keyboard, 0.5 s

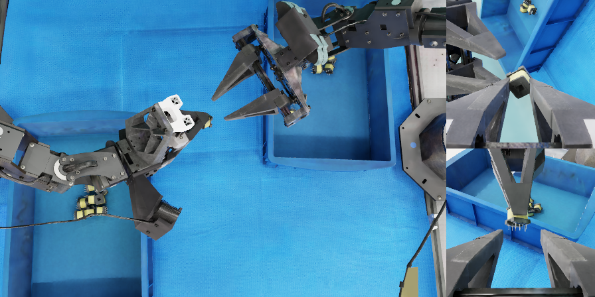R 26 576 188, -83 25 -49, -51 -1 86, 30. L -13 581 160, 74 50 44, -43 86 -25, 14. Camera 802, 4 98 21, 100 -4 0

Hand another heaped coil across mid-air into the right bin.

R> a13 f4 s11 L> x14
